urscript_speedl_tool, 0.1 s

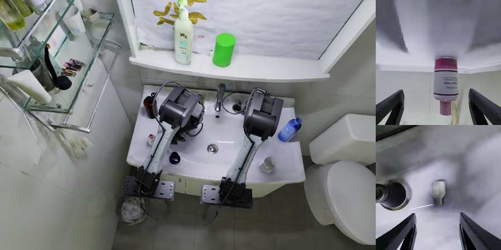R 357 956 599, 26 85 46, 88 -1 -47, 52. L -109 970 469, -79 61 -4, 7 3 -100, 78. Camera 1031, 1 88 48, 100 -2 0

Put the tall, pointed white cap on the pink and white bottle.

speedl(in_tool([0.000, 0.000, 0.000, 0.00, 0.00, 0.00]), a=5) # right
rq_move(118) # right
speedl(in_tool([0.005, -0.003, -0.002, 0.00, 0.00, 0.00]), a=5) # left
rq_move(50) # left
